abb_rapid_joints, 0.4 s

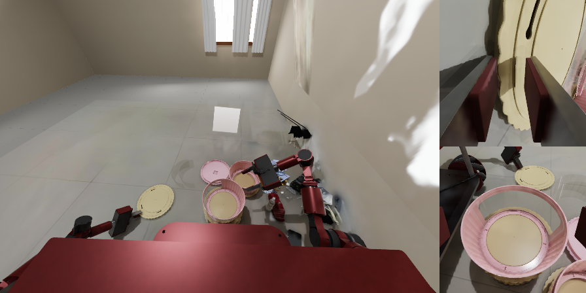R joints 131 -88 -84 -66 59 111 -82, 491 -120 369, -12 84 -53, 99 14 0, 92. L joints -76 -62 94 -69 -100 34 5, 440 543 24, 63 -44 -64, 53 -37 77, 19. Torso joints 77. Base. Camera 91 1 974, 73 2 -69, 3 -100 0
T_ROB_R: MoveAbsJ [131.0,-88.2,-83.8,-66.3,58.8,111.4,-82.4], vmax, fine, tool0;
T_ROB_R: g_MoveTo 92.0;
T_ROB_L: MoveAbsJ [-76.1,-62.5,94.2,-68.6,-99.5,34.2,4.6], vmax, fine, tool0;
T_ROB_L: g_MoveTo 19.0;
Set_torso [76.9];
Set_base [0.0,0.0,0.0];

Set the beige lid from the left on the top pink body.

T_ROB_R: g_MoveTo 91.9;
T_ROB_L: MoveAbsJ [-76.3,-62.5,94.4,-68.6,-99.4,34.1,4.5], vmax, fine, tool0;
T_ROB_L: g_MoveTo 16.3;
